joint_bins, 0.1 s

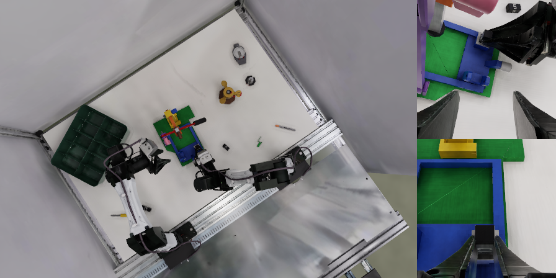R joints 68 111 49 16 68 44, 282 -11 58, 96 -11 -26, -11 -99 0, 16. L joints -9 107 94 -70 62 59, 326 115 208, -9 -89 -46, -93 -9 35, 47. Camera 205 -15 1425, 6 -4 -100, -56 -83 0

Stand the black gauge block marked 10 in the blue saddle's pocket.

128 128 128 129 129 128 0 128 128 128 128 128 128 142
